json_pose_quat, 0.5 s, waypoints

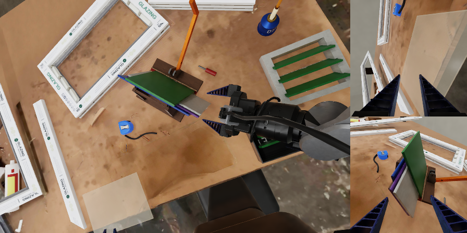R 332 -90 145, 57 71 -42, 81 -56 16, 82. L 67 421 82, 88 -12 -47, -48 -26 -84, 38. Camera 258 -78 692, 16 17 -97, -39 -89 -22
{"right": {"position": [0.332, -0.090, 0.145], "rotation": [0.188, -0.726, -0.428, -0.505], "gripper": 0.082}, "left": {"position": [0.067, 0.421, 0.082], "rotation": [0.272, -0.663, 0.544, -0.437], "gripper": 0.038}}

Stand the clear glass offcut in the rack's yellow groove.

{"right": {"rotation": [0.188, -0.726, -0.427, -0.505]}, "left": {"position": [0.016, 0.430, 0.052], "rotation": [0.292, -0.580, 0.615, -0.447]}}
